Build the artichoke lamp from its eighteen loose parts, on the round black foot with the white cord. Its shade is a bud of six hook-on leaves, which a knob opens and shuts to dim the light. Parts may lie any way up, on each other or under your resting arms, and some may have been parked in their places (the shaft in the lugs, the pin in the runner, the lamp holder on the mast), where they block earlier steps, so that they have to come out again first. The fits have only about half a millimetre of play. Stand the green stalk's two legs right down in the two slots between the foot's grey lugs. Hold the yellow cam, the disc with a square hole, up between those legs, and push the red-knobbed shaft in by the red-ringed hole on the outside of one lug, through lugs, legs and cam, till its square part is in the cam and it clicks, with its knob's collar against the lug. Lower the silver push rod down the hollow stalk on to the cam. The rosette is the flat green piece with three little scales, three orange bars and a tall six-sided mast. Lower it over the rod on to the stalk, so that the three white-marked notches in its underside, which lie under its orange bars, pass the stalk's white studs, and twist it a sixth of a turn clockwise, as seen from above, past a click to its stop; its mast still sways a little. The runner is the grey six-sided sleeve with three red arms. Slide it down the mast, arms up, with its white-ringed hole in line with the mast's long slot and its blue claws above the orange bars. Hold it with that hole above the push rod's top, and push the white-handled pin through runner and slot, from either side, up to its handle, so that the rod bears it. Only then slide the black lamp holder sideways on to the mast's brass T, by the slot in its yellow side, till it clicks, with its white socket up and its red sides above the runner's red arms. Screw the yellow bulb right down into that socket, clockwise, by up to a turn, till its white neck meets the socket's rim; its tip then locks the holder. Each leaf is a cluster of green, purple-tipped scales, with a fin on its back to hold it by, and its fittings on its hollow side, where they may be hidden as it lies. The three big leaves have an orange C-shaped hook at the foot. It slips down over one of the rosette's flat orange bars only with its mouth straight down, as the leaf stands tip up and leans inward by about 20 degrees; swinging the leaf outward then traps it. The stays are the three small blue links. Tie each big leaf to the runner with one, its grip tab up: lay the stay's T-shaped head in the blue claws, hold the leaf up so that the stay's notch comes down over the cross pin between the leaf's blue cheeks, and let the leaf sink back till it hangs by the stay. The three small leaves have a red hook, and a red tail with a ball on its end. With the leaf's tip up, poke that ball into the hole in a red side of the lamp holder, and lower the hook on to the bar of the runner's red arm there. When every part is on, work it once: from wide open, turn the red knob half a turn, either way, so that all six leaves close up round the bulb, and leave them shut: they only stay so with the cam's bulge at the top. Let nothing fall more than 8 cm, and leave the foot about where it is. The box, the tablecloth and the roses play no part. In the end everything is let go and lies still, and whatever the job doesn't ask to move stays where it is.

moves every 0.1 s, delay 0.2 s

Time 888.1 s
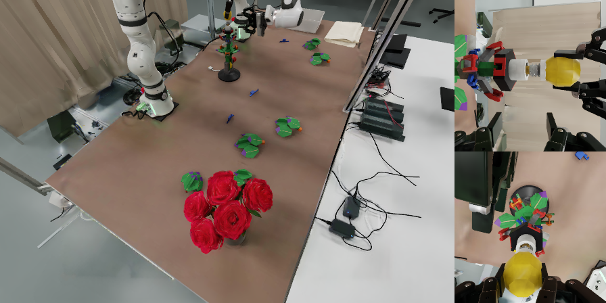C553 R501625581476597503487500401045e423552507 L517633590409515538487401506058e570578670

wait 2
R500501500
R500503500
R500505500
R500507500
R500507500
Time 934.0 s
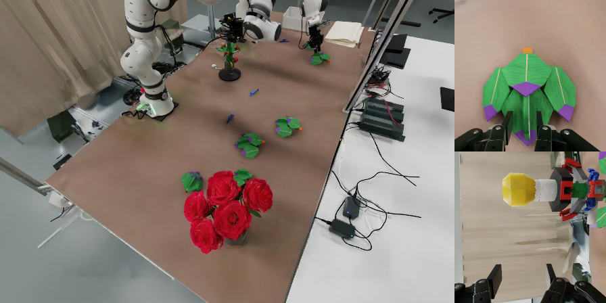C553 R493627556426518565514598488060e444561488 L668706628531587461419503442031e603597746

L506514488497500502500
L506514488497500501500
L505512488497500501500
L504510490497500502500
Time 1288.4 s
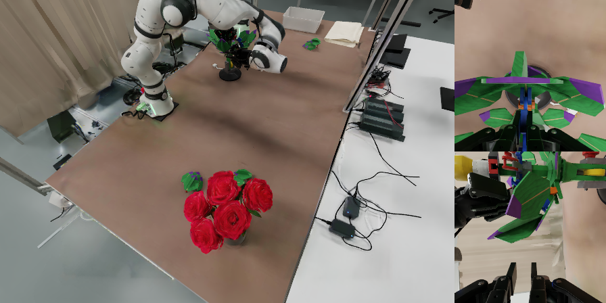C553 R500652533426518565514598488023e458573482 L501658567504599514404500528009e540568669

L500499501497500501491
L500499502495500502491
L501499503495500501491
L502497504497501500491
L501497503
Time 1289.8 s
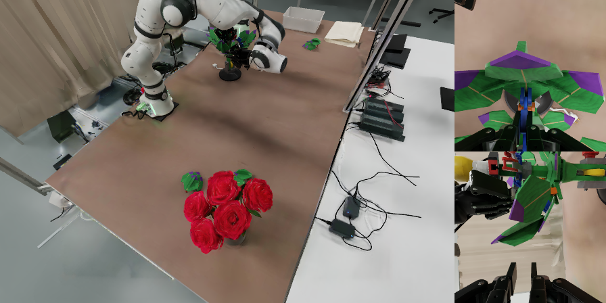C553 R501652533426518565514598488023e458573482 L500660567502600506404500528009e540564673

L501500501495501501491
L500499501497502500491
hold
hold
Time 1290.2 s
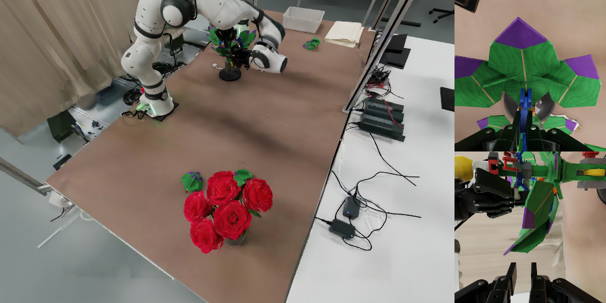C553 R501652533426518565514598488023e458573482 L500660567501600500404501528009e540562676

hold
hold
hold
hold
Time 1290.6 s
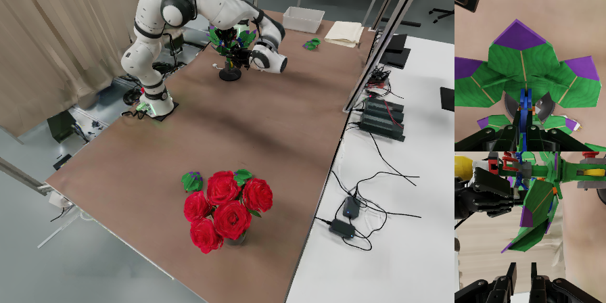C553 R501652533426518565514598488023e458573482 L500660567501600500404501529009e540562676

hold
hold
L500500500500500501515
L500500500500499501515
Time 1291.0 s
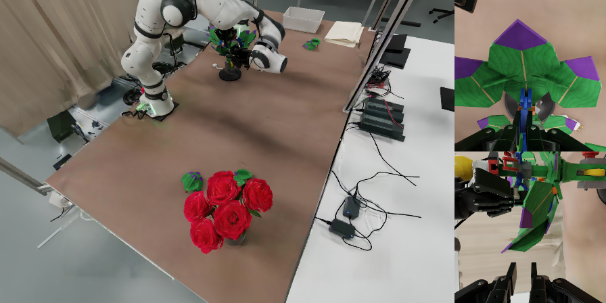C553 R501652533426518565514598488023e458573482 L500660567501600500405501530009e540562676

L500500500500499500515
L500499500500500500505
hold
hold
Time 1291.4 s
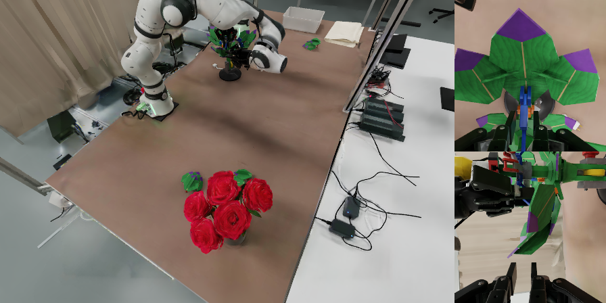C553 R501652533426518565514598488023e458573482 L500660567500600500404500529024e540562677

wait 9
L500495499
L500489499
L500484499
L500480500
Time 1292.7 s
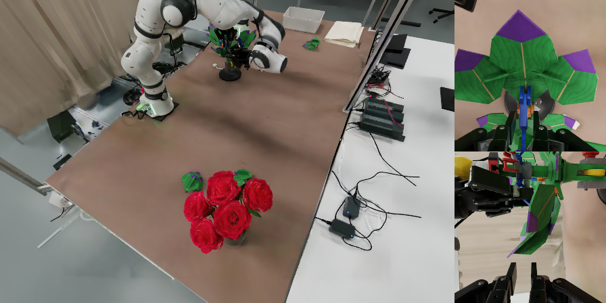C553 R501652533426518565514598488023e458573482 L500659567500600500404500529024e540561677

L501478500
L501478500
L501478500
L501479500
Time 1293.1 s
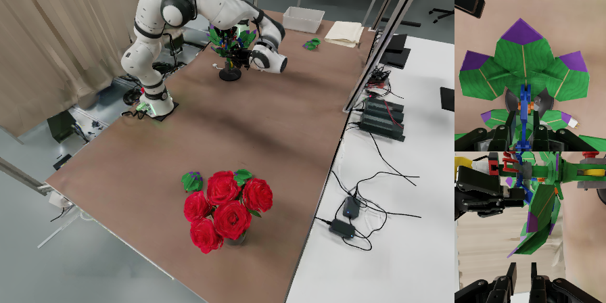C553 R501652533426518565514598488023e458573482 L500653567500600499404501529024e539560679

L501485500
L501491500
L501496500
hold
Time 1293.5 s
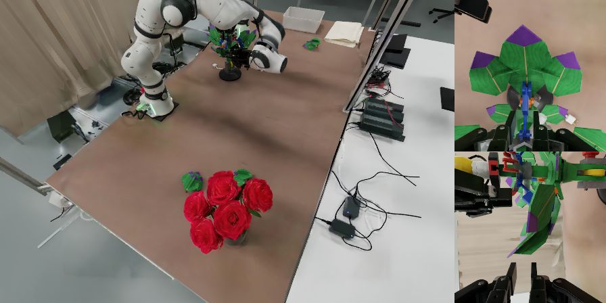C553 R501652533426518565514598488023e458573482 L500649567501600499404501529024e539560680

hold
L499499498
L499500498
L498501498
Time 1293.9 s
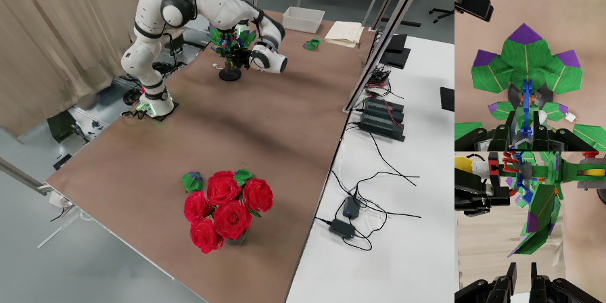C553 R501652533426518565514598488023e458573482 L501648568501600500404501529024e539559680

L498502498
L498502498
L498502498
L498502498
L498502498
R501505494498500499500 L498502498
R501510488497501498500 L498502499
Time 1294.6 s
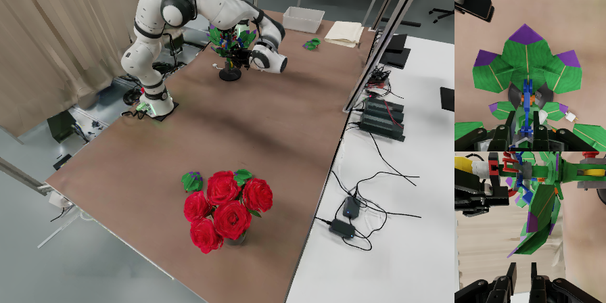C553 R501652533426518565514598488023e458573482 L501648567501600500404501529024e539560680

R501523472493501495500
R500533457489500493500
R498543438485499490500
R496548426483499489500
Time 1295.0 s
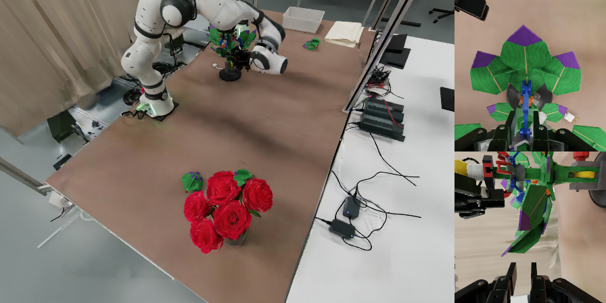C553 R502657528429524566517597483023e458573481 L500649567500600501404500530024e539560679

R494547418482498488500
R492545414481498489500
R489541412481496489500
R488538412481495490500
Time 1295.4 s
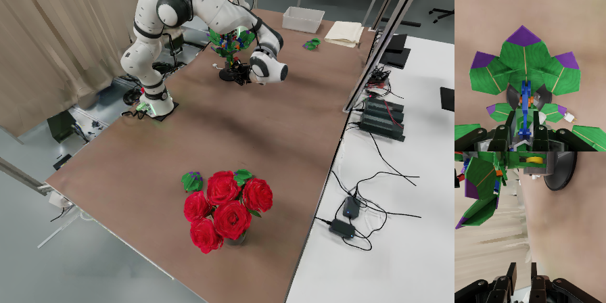C553 R503672505433543560528590466023e456572478 L500649567500600500404500530024e539560679

R486534411482494490500
R485531411482493491500
R482527409483491492500
R481524409483491492500
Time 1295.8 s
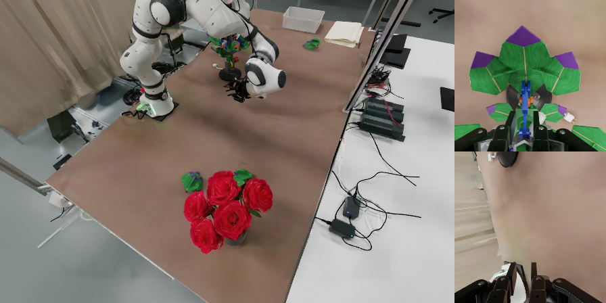C553 R501684479438561549538578451023e454571475 L500649567500600500405500530024e539560679

R479520408483490493500
R478517408484489493500
R476513407484488494508
R475510407484487495508
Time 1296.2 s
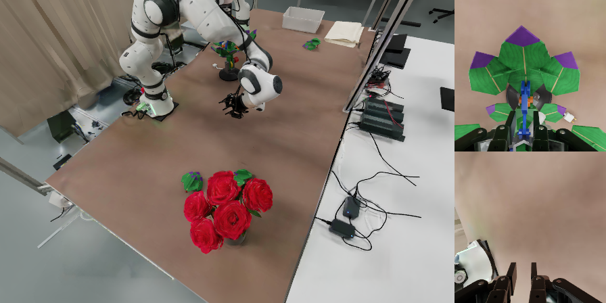C553 R496692451441574532549565441023e451570471 L500649567500600500405500530024e539560679

R474506408484486495507
R473504408485485496500
R471500409485484497500
R470498409486483498500
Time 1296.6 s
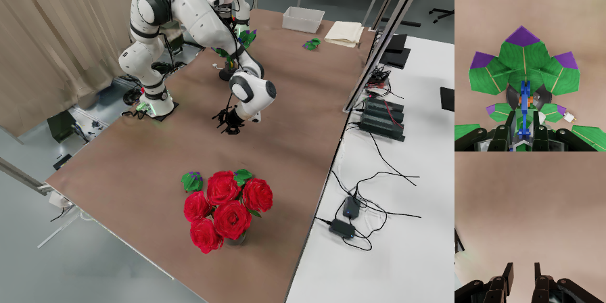C553 R490696422443581513560551438031e448569468 L500649567500600500405500530024e539560679

R469495411486482499500
R468492414487481499500
R469490421488481500500
R471489428490481501500
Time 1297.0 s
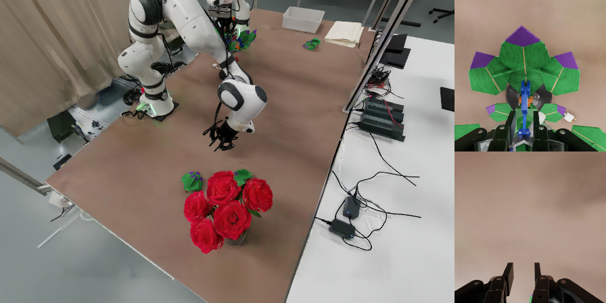C553 R481695394446584491571540442031e445568465 L500649567500600500405500530024e539560679

R473489438491482502500
R476489445492483503500
R480490456494485503500
R482490463495487503500
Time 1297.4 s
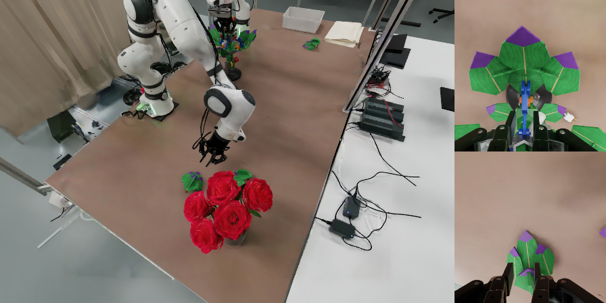C553 R473693373449582475580534450031e442567462 L500649567500600500405500530024e539560679

R486491471496489503500
R489492477496491503500
R493494485497493503500
R495495491498494502500
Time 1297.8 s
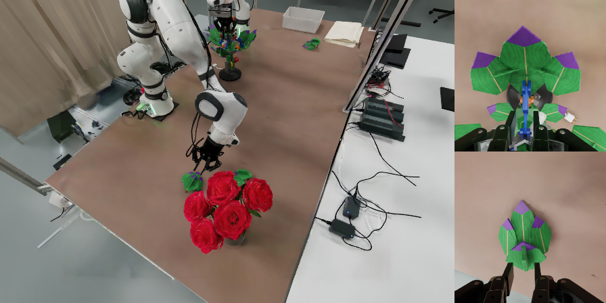C553 R468691363451581466584533456031e440566461 L500649567500600500405500530024e539560679

R497496494499495502500
R497496495499496502500
R496496494499496502500
R496496494499497502500
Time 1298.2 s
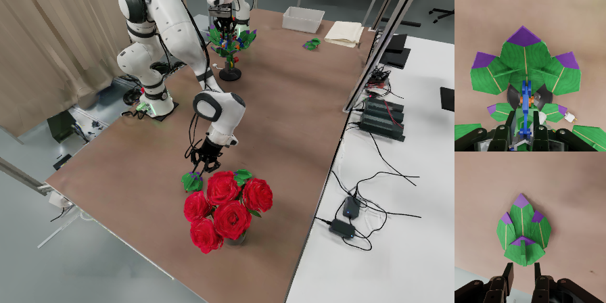C553 R468691363452581465585532458031e439566461 L500649567500600500404500530024e539560679

R496496494499497502500
R496496494499497502500
R496496495499497502500
R497496495499497502500
R497496496499497502500
R498497497499497502500
R498497497499497502500
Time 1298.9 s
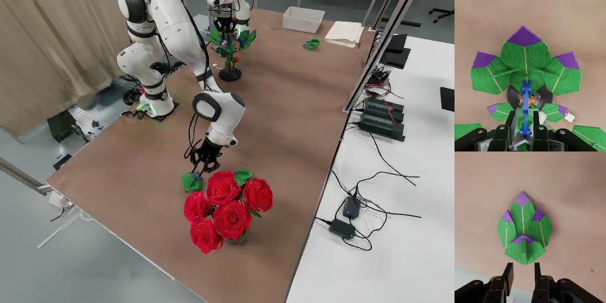C553 R468691362452580465585533458031e439566461 L500649567500600500404500530024e539560679

R498498497499498502500
R499498497
R499498497
R499498497
R499498497
R499498497
R499498498
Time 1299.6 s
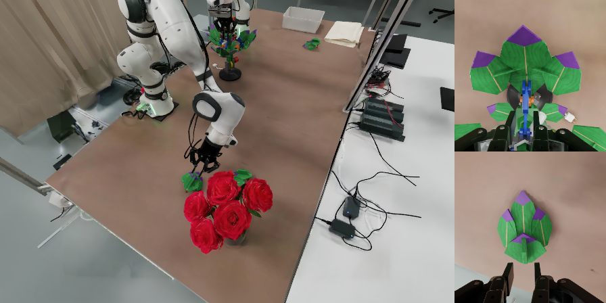C553 R468691362451580464585533459031e439566461 L500649567500600500404500530024e539560679

hold
hold
hold
hold
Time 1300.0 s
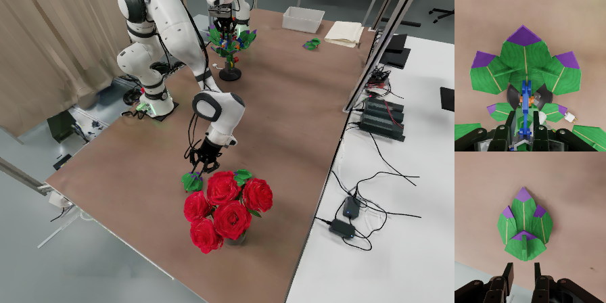C553 R468690361451579463585534460031e439566461 L500649567500600500404500530024e539560679

R496506498
R492512495
R488518493
R489522491
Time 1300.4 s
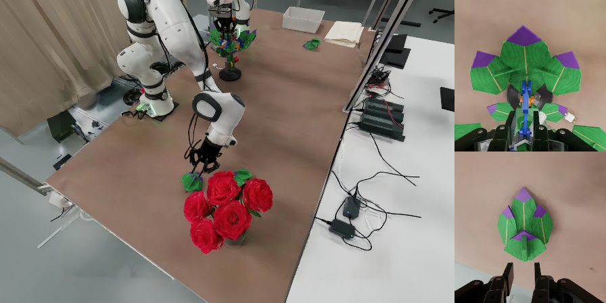C553 R467691361451579463585534460031e439566460 L500649567500600500404500530024e539560679

R492521491
R495521491
R497520491
R498519491
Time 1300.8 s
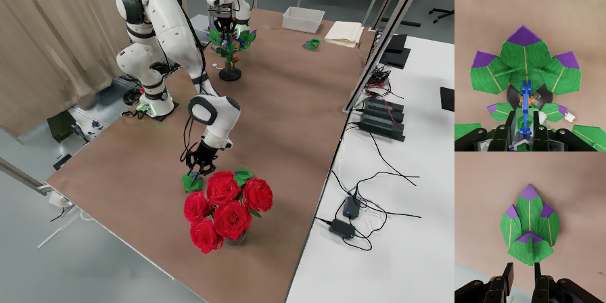C553 R463694360451579464585534460031e438566459 L500649567500600500404500530024e539560679

R499516492
R499515491
R499515491
R498516490
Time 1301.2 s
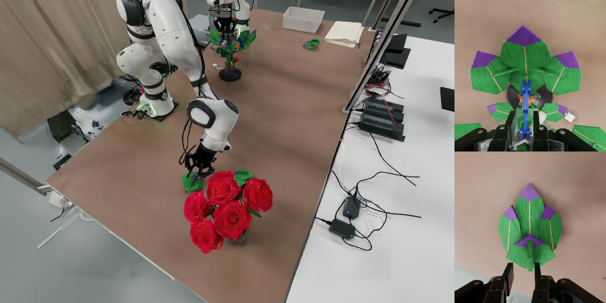C553 R462696359451579464585535461031e439567457 L500649567500600500404500530024e539560679

R498516490
R499515490
R500512491
R501510492
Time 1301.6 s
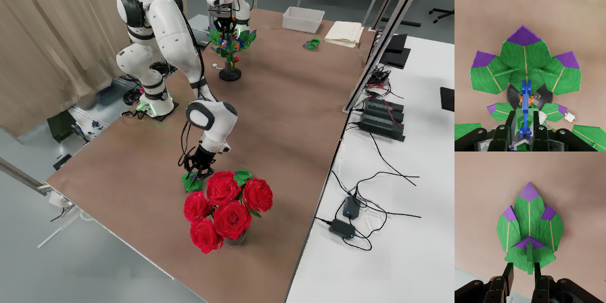C553 R461698359451580464585535461031e439568457 L500649567500600500404500530024e539560679

R502509492
R502509492
R502509492
R502509492
R502509492
R502508492
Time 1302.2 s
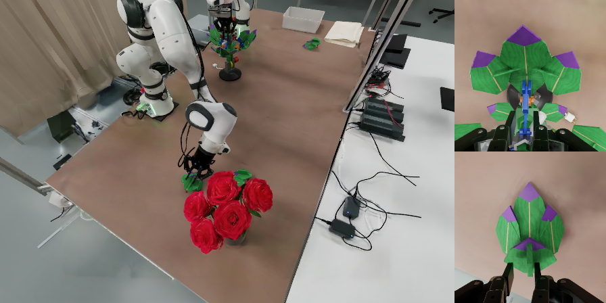C553 R460699359451580464585534460031e439569456 L500649567500600500404500530024e539560679

R501505493
R502502494
R502499496
R502498497
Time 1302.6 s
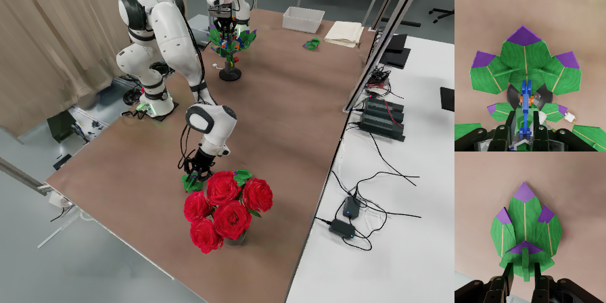C553 R460701357451579464585534460031e440570455 L500649567500600500404500530024e539560679

R502498498
R502498498
R502498498
R501498498
R501499499
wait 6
R501499499500499501470
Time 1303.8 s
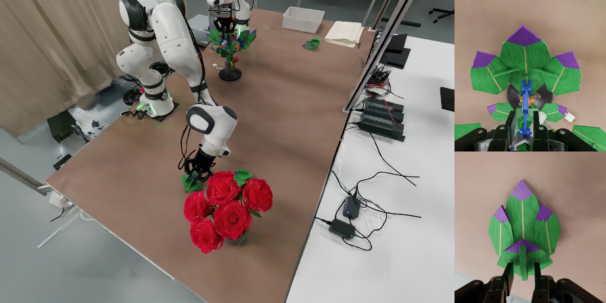C553 R461701357451579463585534459031e441570455 L500649567500600500404500530024e539560679

R500499499500499501470
R499499500500500501471
R499500500500500500489
R499499500500500500493
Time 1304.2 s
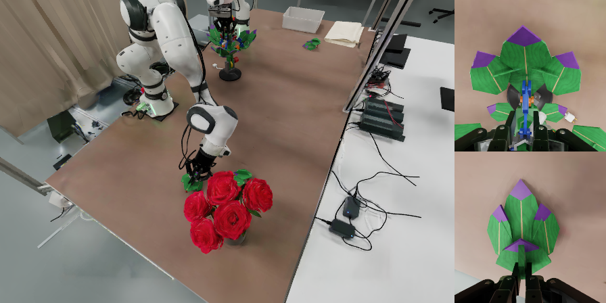C553 R461701357451579463585534460008e441570455 L500649567500600500404500530024e539560679

R499499500500500500493
R499499500500500500493
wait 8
R500492501 L497497498
R500484501 L494495496
R511475510502501500493 L487490493
R521466519505501500493 L480485490
R540471540510502499493 L470478486
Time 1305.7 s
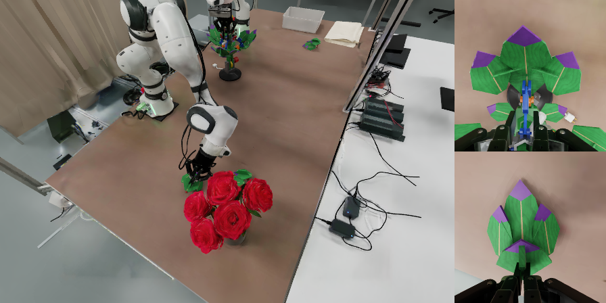C553 R462700356451579462585533459008e441570456 L500648567501600500404501529024e539560679

R556480559515503497493 L463474484
R563489572518502497493 L460471480501505501500
R564494578520501497493 L460471477500509502500
R560497580521501497493 L483477478499516502500
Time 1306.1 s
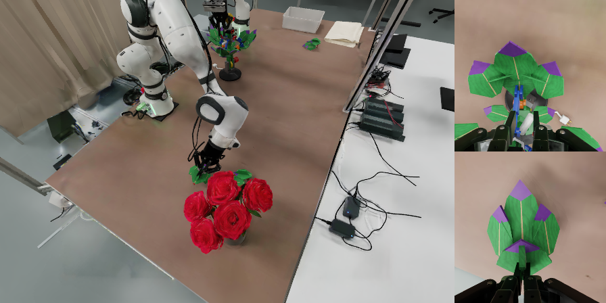C553 R476693367451582469585535460008e442568459 L492640565502600497405503531024e536561678

R557497580522500497493 L505483480497523502500
R553496581523499497493 L529485484495527502500
R552496582524498497493 L543484486493528502500
R550495584524498497493 L552479492491526502500
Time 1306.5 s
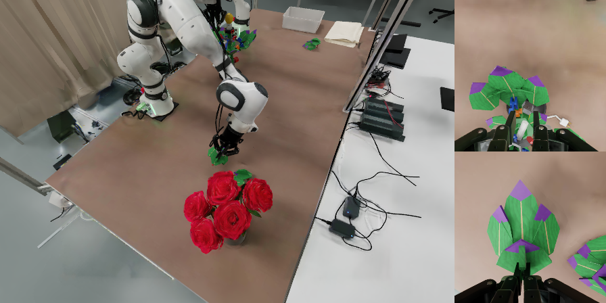C553 R496692393454588486586540467008e445568463 L491632558501600490414505550024e537561677

R549495585525497497493 L554475499490524502500
R547494587525496497493 L553472506489522501500
R545493589525495497493 L552471509488520500500
R542490590526495497493 L551470511488517499500
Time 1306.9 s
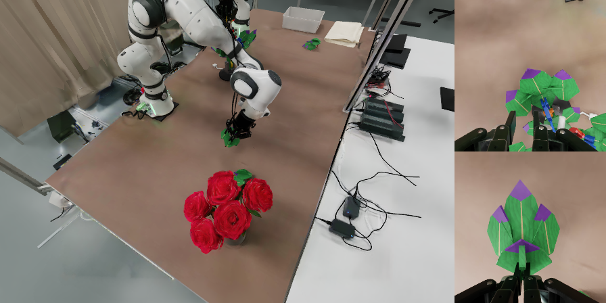C553 R508690414456590500587543476008e447569466 L506626554495598481426510567024e540558684

R540487592526494498493 L550470512488515498500
R538483593527494498493 L549470513487514498500
R536480593527493497493 L549469513486513498500
R533477594527492497493 L549475518485512498500
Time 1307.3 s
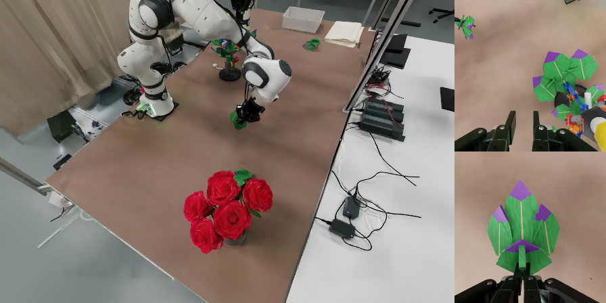C553 R519687440457589516589545490008e450570468 L523616555491595469438519576024e536552697

R530474594528492497493 L548480523485511497500
R527470595528491497493 L536496529487509497500
R525467595528491497493 L523510533489507497500
R522464594529490497493 L505526535493505498500
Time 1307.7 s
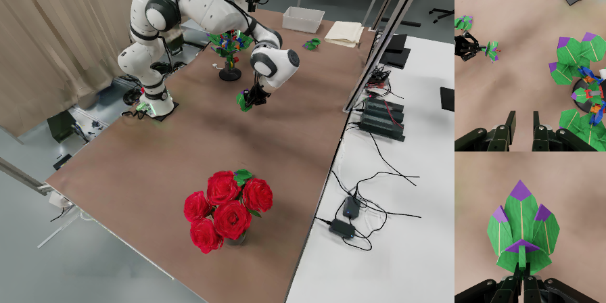C553 R528681467457584532590543506008e452571470 L538610560488589456447532579024e528549708

R519461594529490497493 L491536536495504499500e478500534
R515457593530490497493 L483538535497503500500e483501531
R512454592530489498493 L479537533498503501500
R509450591530489498493 L480533530499503502500
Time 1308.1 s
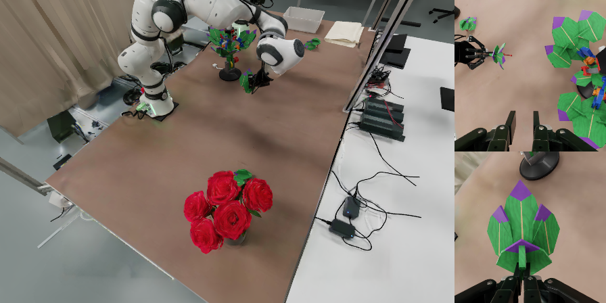C553 R533672493455576546589538523008e454573472 L541620570490587452449537578024e520549717

R507446590530488498493 L483530528499503501500
R503443588531488497493 L485525525499503501500
R500440586532487497493 L485522523498503501500
R496438581532487497493 L485518521498503501500
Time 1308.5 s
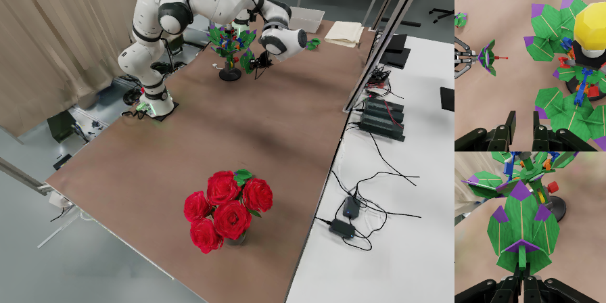C553 R534659519450565558586530541007e457574475 L538632578490587452449537578024e516549723

R493437578532487498493 L485515519499503501500
R491442572532487498493 L486511515499503501500
R489447568531487498493 L487506511499504502500
R490472553527490499493 L487504508498504502500
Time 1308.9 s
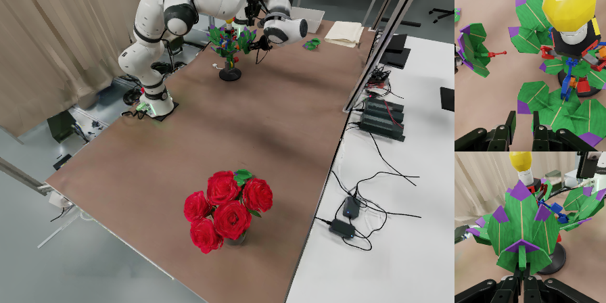C553 R531644542443551565580516558007e459576477 L537639585491587452449538577024e514550727

R492493540522493500493 L487503507498504502500
R490500531517496500493 L487501504499504502500
R489499528514498501493 L487498502499504502500
R488492526511500500493 L487495499499504502500
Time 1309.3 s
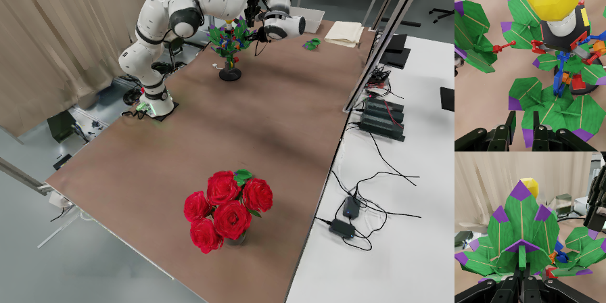C553 R527643555436540566574506567007e462578479 L537642587492587452449538577024e513550728

R488487525509501499493 L487494498499504502500
R492483520508501498493 L487495498499504502500
R494483515508502498493 L487495498499504502500
R495482511507502498493 L487495498499504502500
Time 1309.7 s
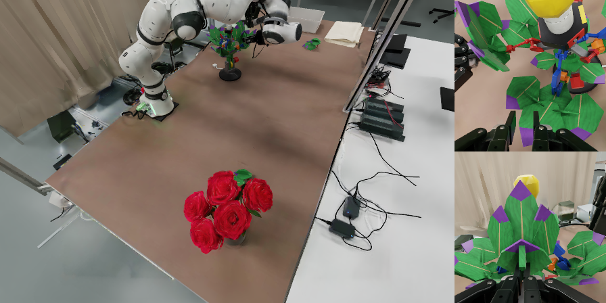C553 R524645559435538566573505568007e463580479 L537642588492587452449538577024e513550729

R495482511507502499493 L487495498499504502500
R495482510507502499493 L487495498499504502500
R495482510507502499493 L488495498499503502500
R495482510507502499493 L492496499499502502500
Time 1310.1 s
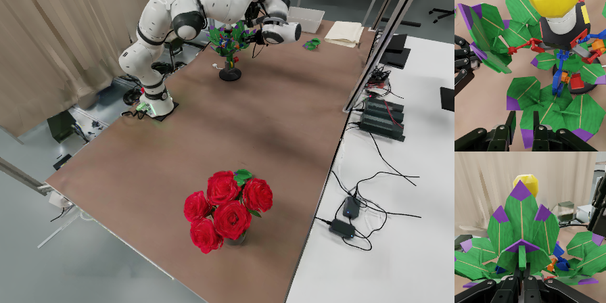C553 R524645559435538566573505568007e463580479 L536642587491587451450538578024e513550729

R495482510507502499493 L496497499
R495481510507502499493 L498498499
R495483509506501499493
R495487508504501499493
